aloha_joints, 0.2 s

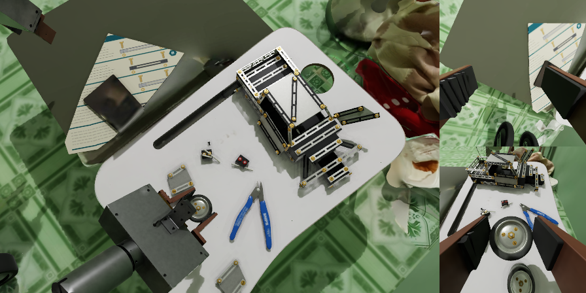R joints -10 93 128 76 24 -55 -45, 572 -27 120, 75 16 -65, 21 -98 0, 47. L joints -114 -107 74 -118 22 121 -25, 455 444 120, 24 -1 -97, 61 -78 16, 72. Camera 570 -114 719, 14 26 -96, 87 -50 -1
[-1.985, -1.860, 1.293, -2.065, 0.391, 2.112, -0.445, 1.00, -0.176, 1.628, 2.235, 1.326, 0.411, -0.962, -0.792, 0.66]

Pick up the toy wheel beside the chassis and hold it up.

[-1.988, -1.856, 1.290, -2.063, 0.388, 2.113, -0.444, 1.00, -0.128, 1.620, 2.200, 1.450, 0.388, -1.016, -0.721, 0.50]
